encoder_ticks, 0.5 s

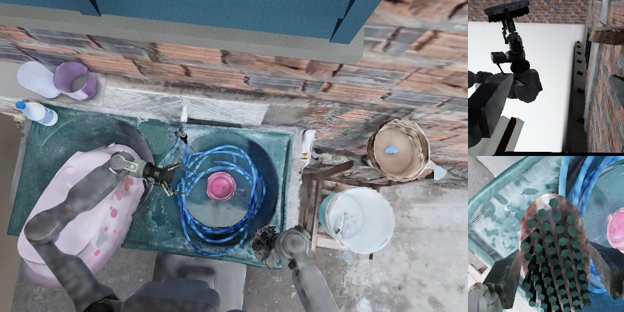R joints -55 -29 27 122 33 28 -76, 269 -289 141, -11 19 -98, 58 81 9, 64. L joints 154 43 -98 -80 88 27 -69, 460 17 180, -17 -98 4, 99 -17 0, 86. Camera 418 -153 1349, 14 1 -99, 12 -99 0
1426,1722,2359,3440,2420,2363,1184,64,3804,2538,934,1143,3051,2360,1258,86

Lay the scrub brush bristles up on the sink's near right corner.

1482,1687,2253,3612,2180,2304,1292,23,3804,2538,934,1143,3051,2360,1258,86
